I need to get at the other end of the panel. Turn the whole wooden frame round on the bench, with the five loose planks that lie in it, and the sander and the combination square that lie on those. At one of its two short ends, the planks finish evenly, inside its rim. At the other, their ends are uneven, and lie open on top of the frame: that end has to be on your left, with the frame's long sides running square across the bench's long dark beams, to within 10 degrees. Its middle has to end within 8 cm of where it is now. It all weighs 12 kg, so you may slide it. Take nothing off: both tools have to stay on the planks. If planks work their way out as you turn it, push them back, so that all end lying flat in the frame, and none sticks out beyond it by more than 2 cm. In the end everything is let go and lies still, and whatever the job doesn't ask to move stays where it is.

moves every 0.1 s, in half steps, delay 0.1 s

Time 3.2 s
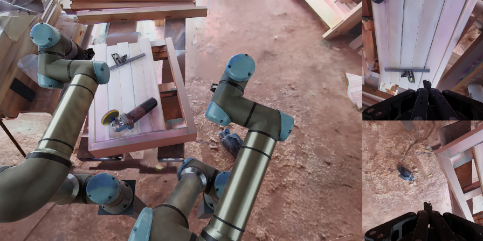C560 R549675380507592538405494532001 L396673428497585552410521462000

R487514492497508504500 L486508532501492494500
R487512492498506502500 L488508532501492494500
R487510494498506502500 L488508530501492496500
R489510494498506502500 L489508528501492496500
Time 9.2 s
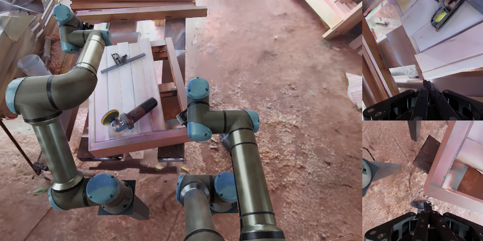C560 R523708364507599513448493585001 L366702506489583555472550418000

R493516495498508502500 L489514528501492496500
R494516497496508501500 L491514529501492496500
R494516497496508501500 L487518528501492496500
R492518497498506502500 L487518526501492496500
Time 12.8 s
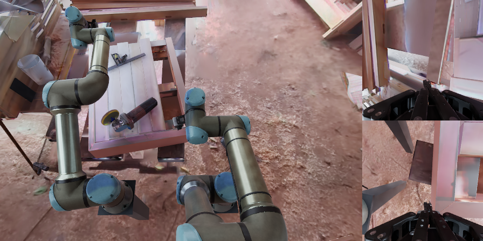C560 R518729361501600501477499597001 L354725539484583554511556418000

R498506498 L497506504500496498500
L499506504
R500502500 L499508504
R500502500 L497508504
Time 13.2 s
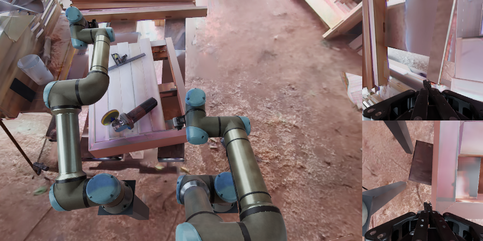C560 R518730361500600501478499598001 L354726540484583554513556418000

R500504500500502500500 L497508504
L497506504
L497506504500498500500
R500504500 L497506504
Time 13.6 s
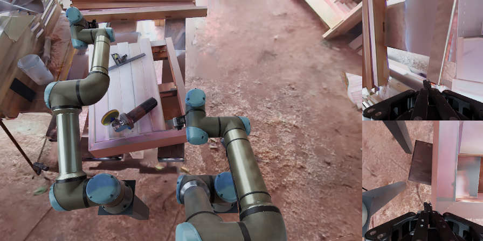C560 R518730361500600501479499598001 L353726540484583554513556418000

R500504500498502500500 L497508504500496498500
R500504500 L500508502
L500506502
hold
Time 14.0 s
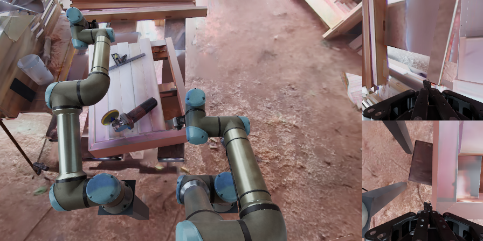C560 R518731361500600500480500598001 L353727541484583554515556418000

hold
hold
hold
R498512500 L502512498
R498526502 L502524498
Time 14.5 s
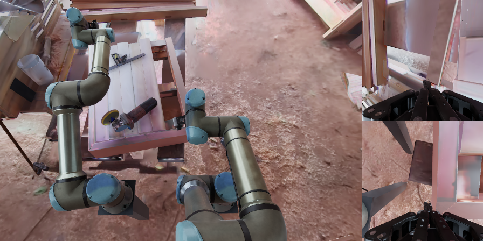C560 R518731361500600500480500598001 L353728541484583554515556418000

R496538499 L504534499
R498538500500502502500 L504528501500502502500
R496532497 L506526501
R498530502 L504528499
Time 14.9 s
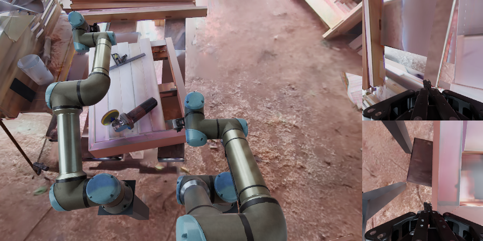C560 R518737361500600500480500598001 L353733541484583553515556418000

R497530506 L505530495
R499528508 L504530491
R498522510 L504516491
R498514510 L504504491
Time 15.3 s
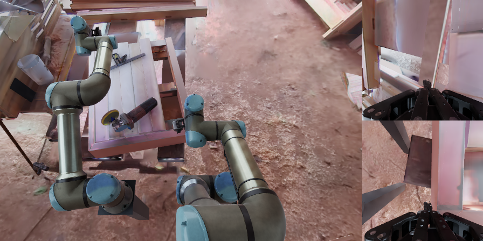C560 R517742363500600500481500598001 L354739540484583553514555418000

R496510509 L506502489
R498504510 L504502489
R501500516 L500502488
R504496521502498500500 L496502487498498498500
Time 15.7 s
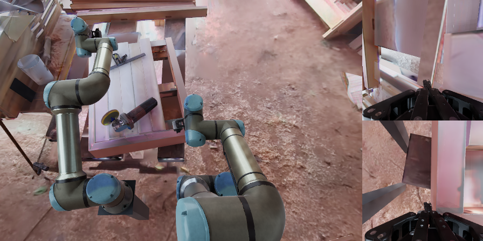C560 R517744363500600499481501598000 L354739538484583554514556418000

R507496528502496500500 L492502486
R512498533 L488502486496496497500
R515494531504494501500 L487502481494496497500
R521496540504492501500 L482506476492494497500
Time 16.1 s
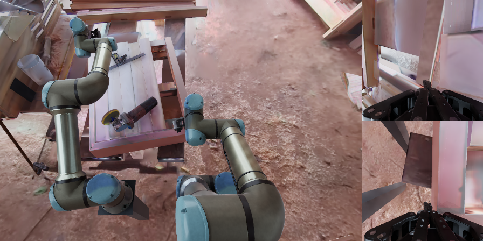C560 R518744365500600498479502598001 L353739536484583553516555418000

R520494534504492501500 L480508476492494497500
R530496548504490501500 L476510473492492497500
R522494536504492501500 L479510472493492495500
R529496544504492501500 L475510469493492495500
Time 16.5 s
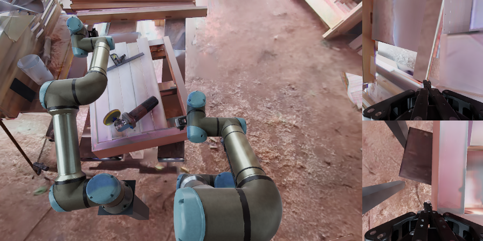C560 R521744368500600499476501597001 L350738533484585550520553417000

R500500500500500500500 L500500500500500500500
R500500500 L500500500
R484500475 L506492521
R503500496 L507488516
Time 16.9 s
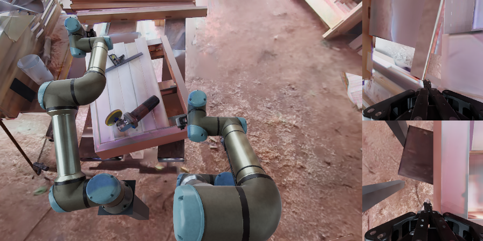C560 R521744368500600499475501597001 L348739532484586549522552417000

L501496506
hold
hold
hold
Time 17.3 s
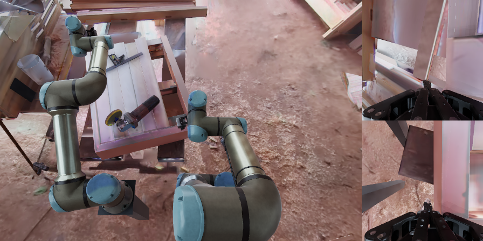C560 R521744368500600499475501597001 L348738534484585550521552417000

R500498500 L500496500
hold
R509498508502498500500 L502496500
R517498517 L502496500
R524498525502496500500
R517500519
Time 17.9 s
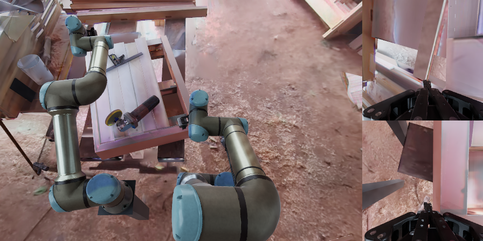C560 R523743369500600499474501597001 L349738534484585550521552417000

R508500514 L500506498
R501500508 L501514496
R500500510502498500500 L499512494
R499500514 L497506491
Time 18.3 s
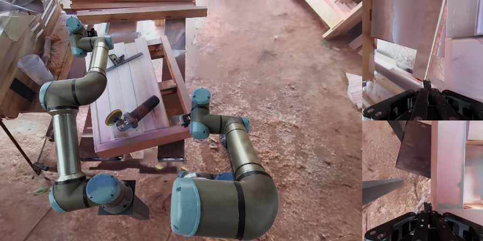C560 R525744371500600499473501596001 L349739533484585550521552417000

R503498519 L494506487496498499500
R506496523502498500500 L490506486496496497500
R509496528502496500500 L487506483496494497500
R514498537502494500500 L483506481496494497500
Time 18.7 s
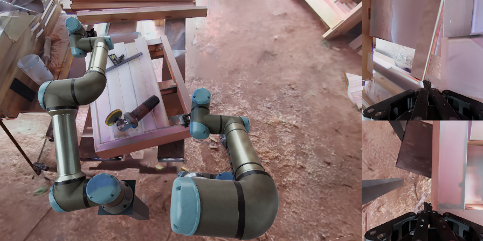C560 R526744372500600499472501596000 L348739531484586549522551417000

R513496529502494500500 L484506477494494497500
R519496542502492500500 L478510474493494495500
R517494531504494501500 L479512472493494495500
R524496547502490500500 L477514469491492494500
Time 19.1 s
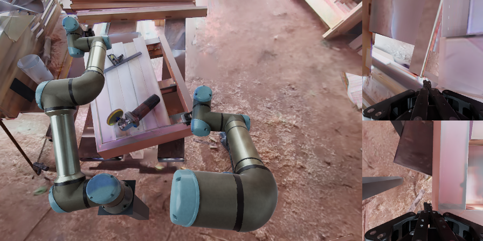C560 R528744376500600499469501595000 L346738529484587547526550417000

R516496533502492500500 L479516468491492494500
R516496533502492500500 L475520461489490494500
R519496532502492500500 L470516454489488492500
R519496532502492500500 L464526441485486491500
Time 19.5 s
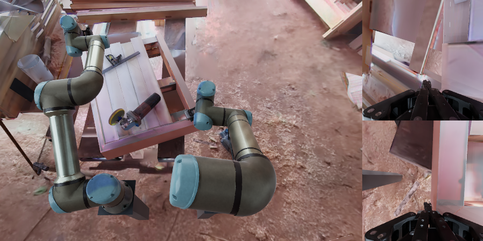C560 R531744381500600499464501593000 L344737528484587546528549417000

R518494536502492500500 L463516436485486491500
R500500500500500500500 L500500500500500500500
R500500500 L500500500500500500500
R506502511 L517504531504504503500
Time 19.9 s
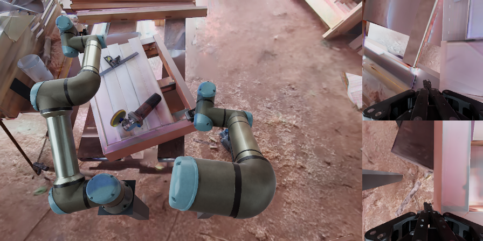C560 R532744380500600499464501593001 L341738523484589542533545417000

L515506521
L505508507
L500508498
L500506500
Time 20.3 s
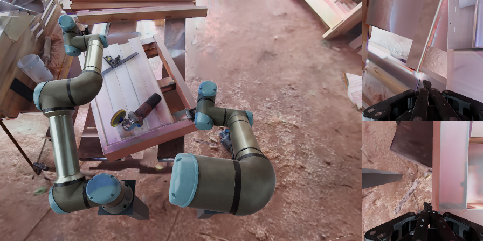C560 R532744381500600499463501593001 L343738526484589543532546417000

hold
hold
L500506500
L500506498
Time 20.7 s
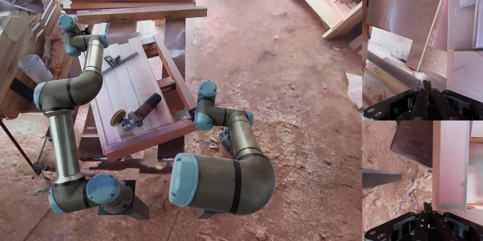C560 R532744381500600499463501593001 L343738526484589543532546417000

hold
hold
L500496502
L500496502
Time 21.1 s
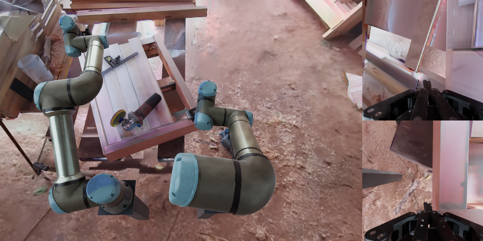C560 R532744381500600499463501593001 L343739526484589543532546417000

hold
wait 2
R500498500 L500500498
hold
L492504490
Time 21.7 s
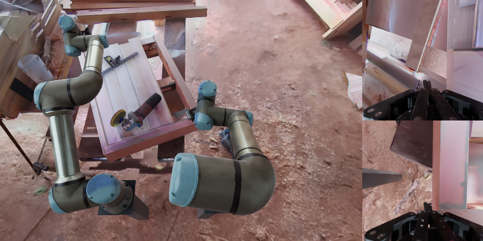C560 R532744381500600499463501593001 L343738526484589543532546417000

L482502485498498500500
L475506479496496497500
L475504479494496497500
L474506477494496497500
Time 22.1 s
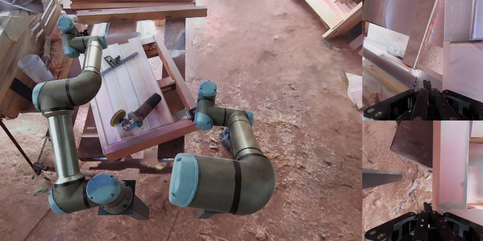C560 R532744381500600499463501593001 L340740523484590541533544417000

L481506482
R497498508 L490502488
R496496513 L497500491
R495498515498498500500 L498500487
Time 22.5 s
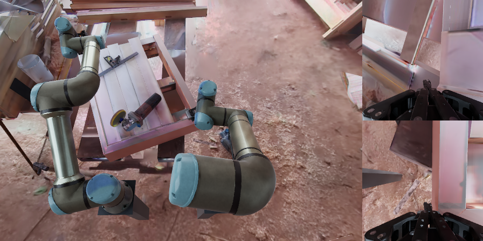C560 R532744382500600499463501593001 L338741521484590540534543416000

R499500514 L499504486
R501498518502496500500 L497504483496498497500
R502496523 L495506481494496497500
R505500531502494500500 L492508478494496497500
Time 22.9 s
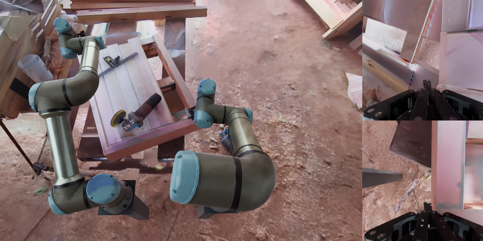C560 R532744382500600498462502593001 L337740519484590540535543417000

R508496536504492501500 L490508476494496497500
R511498543504492501500 L488508465493492495500
R500500500500500500500 L500500500500500500500
R500500500 L500500500
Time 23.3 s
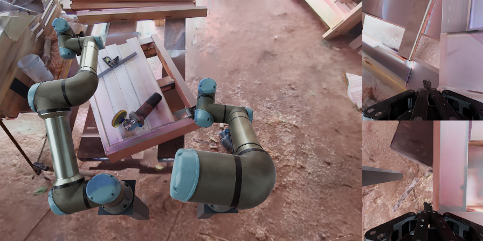C560 R533744385501600498460502591001 L336741517484591538537541417000

R493498470 L504502511
R493500481 L504500499
hold
hold
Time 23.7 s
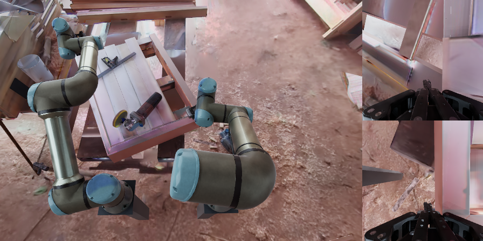C560 R533743383501600497461503592001 L336740518484591539536542417000

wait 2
R497500504 L500498500
R497500508
R494500511 L489500496496498497500
R496502509 L477502490496496497500
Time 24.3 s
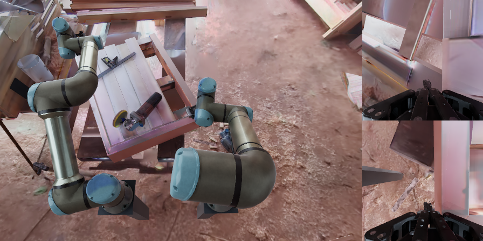C560 R532743383501600497461503592001 L336740518484591538536541417000

R496502509 L470502486494494497500
R496502511 L480502486
R494500513 L491498492
R496500513 L498500489
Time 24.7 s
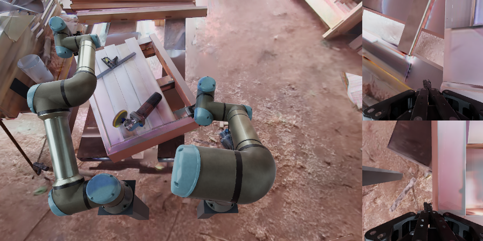C560 R532744385501600497461503592001 L332741516485592536539539416000

R498500512502498500500 L496494489
R501498518 L495494485500496500500
R502496523504494501500 L491494484498496498500
R505496527504494501500 L489496480496494497500
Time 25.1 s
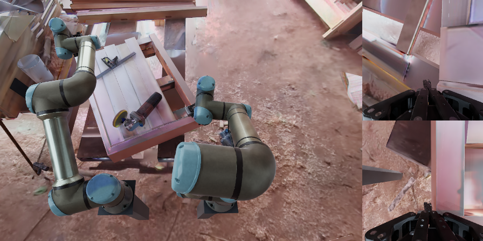C560 R532744386501600497460503591000 L332741515485592536540539417000

R507496538506492501500 L488502476494496497500
R500500500500500500500 L500500500500500500500
R500500500 L500500500500500500500
R497498483 L502500502
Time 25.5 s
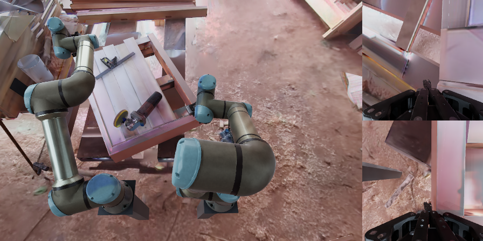C560 R533744388501600497457503590001 L331740513485593534542537417000

R497500493 L500496500
L500492500
L500496500
hold
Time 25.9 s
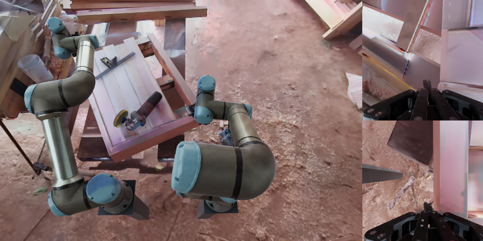C560 R532744386501600497458503591001 L331740513485593534541538417000

L500494502
L500494500
L500496500
hold
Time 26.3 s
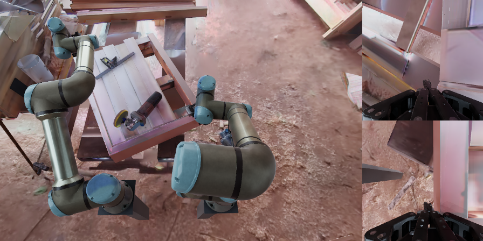C560 R532744386501600497458503591001 L331740513485593535541538417000

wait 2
L500500500
hold
R509498508502498500500
R518498515504496501500
R524498523506496501500
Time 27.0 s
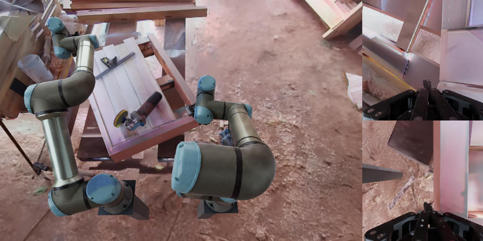C560 R533744387501600497457503590001 L331740513485593535541538417000

R524500525506496501500
R522500522504496503500
R513500517
R504500513
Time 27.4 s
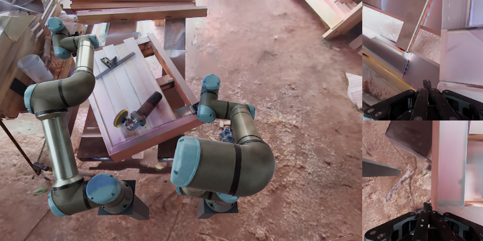C560 R537744390500600500455500589001 L331740513485593535541538417000

R498500510 L501502496
R498500514 L501506492
R497496516 L500506488498498500500
R499496518502498500500 L500504488
